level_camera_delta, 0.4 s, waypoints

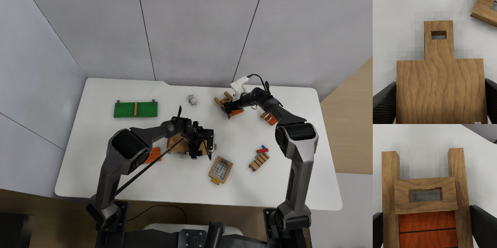R 214 925 529, -34 87 35, 82 9 56, 80. L 69 940 325, 37 93 -3, -7 0 -100, 80. Camera 968, 1 91 42, 100 -1 0

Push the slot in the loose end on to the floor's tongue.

R487477475483528519489 L493479499499499482489
